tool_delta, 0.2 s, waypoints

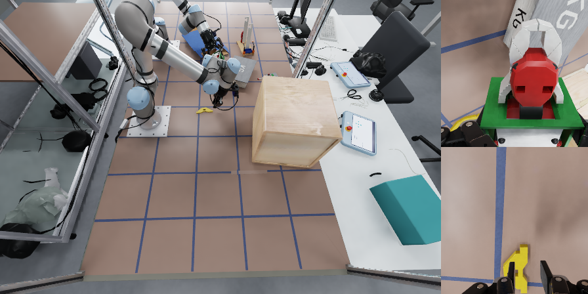R -22 925 832, -34 94 -4, 15 1 -99, 32. L -7 812 1143, 47 68 -57, 84 -54 6, 80. Camera 993, 2 87 49, 100 -2 0

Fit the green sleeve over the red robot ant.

R500500500500500500501 L533486507494525549459
